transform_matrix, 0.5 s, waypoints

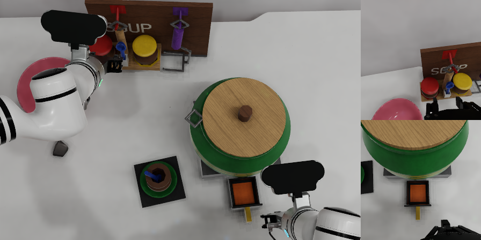R 208 -186 81, 21 2 -98, 9 -100 -1, 0. L 517 147 176, 57 -6 -82, -15 -99 -3, 41. Camera 99 11 1040, 31 -1 -95, -4 -100 0
right matrix: 0.974 0.085 0.209 0.208 0.082 -0.996 0.023 -0.186 0.210 -0.005 -0.978 0.081; gripper: 0.000
left matrix: 0.809 -0.151 0.569 0.517 -0.143 -0.988 -0.058 0.147 0.571 -0.035 -0.821 0.176; gripper: 0.041

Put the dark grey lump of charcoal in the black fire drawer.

right matrix: 0.975 0.076 0.207 0.205 0.075 -0.997 0.015 -0.255 0.208 0.001 -0.978 0.098
left matrix: 0.899 -0.246 0.361 0.469 -0.241 -0.969 -0.060 0.188 0.365 -0.033 -0.930 0.169; gripper: 0.042
